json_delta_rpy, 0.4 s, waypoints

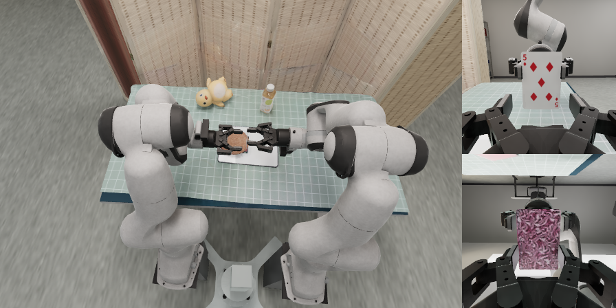R 426 11 233, -6 100 -1, -100 -6 -1, 50. L 425 53 199, 6 -100 0, -100 -6 0, 73. Camera -173 49 1139, 49 3 -87, 10 -99 2

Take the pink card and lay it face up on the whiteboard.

{"right": {"position": {"x": 0.2, "y": 0.1, "z": 0.0}, "grip": 0.36}, "left": {"position": {"x": -0.2, "y": -11.6, "z": 2.0}, "rotation": {"roll": 0.1, "pitch": 0.0, "yaw": 0.0}}}
